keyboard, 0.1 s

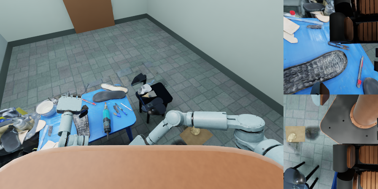R 33 688 124, 52 82 25, 83 -55 7, 108, tips -76 -54 120, -108 -177 112, -83 -189 108, -14 -82 61, 6 -92 53. L -396 655 388, -32 94 -14, -54 -6 84, 104, tips -77 61 116, -100 177 110, -76 191 106, -12 82 61, 8 92 53. Base. Camera 814, 0 79 62, 100 0 0

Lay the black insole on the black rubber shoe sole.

L> z2 B 5 0 -0.6
